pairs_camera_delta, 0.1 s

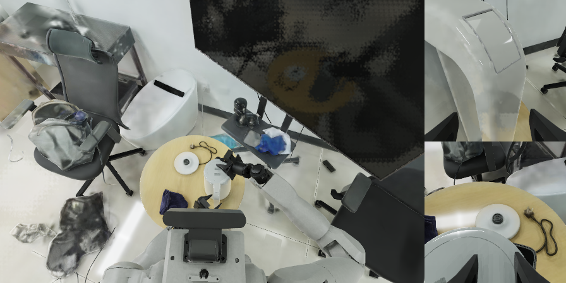R 37 100 1123, -76 -18 63, 52 -74 42, 30. L 14 283 1147, 70 -45 55, 69 63 -36, 59. Camera 1295, -2 -50 -87

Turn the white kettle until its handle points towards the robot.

R: position x=+13 y=-3 z=-21 rotation rx=+0.3 ry=+0.1 rz=+0.0 grip=+41 | L: position x=-16 y=+13 z=-17 rotation rx=-0.2 ry=-0.3 rz=+0.1 grip=+5
